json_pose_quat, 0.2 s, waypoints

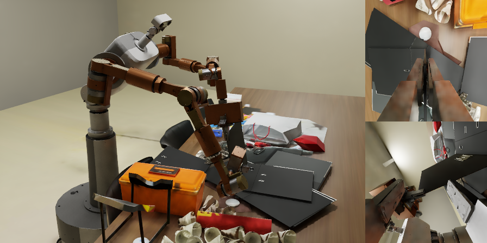R 817 -323 237, 2 100 -2, -26 -1 -96, 48. L 746 -206 270, 20 -22 -96, -98 3 -21, 2. Base. Camera 1021 -1721 902, -28 90 -34, 95 30 0
{"right": {"position": [0.817, -0.323, 0.237], "rotation": [0.694, -0.707, 0.103, 0.084], "gripper": 0.048}, "left": {"position": [0.746, -0.206, 0.270], "rotation": [0.002, 0.679, -0.719, 0.148], "gripper": 0.002}, "base": [0.000, 0.000, 0.000]}

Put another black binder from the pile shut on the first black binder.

{"right": {"position": [0.817, -0.317, 0.238]}, "left": {"gripper": 0.000}}
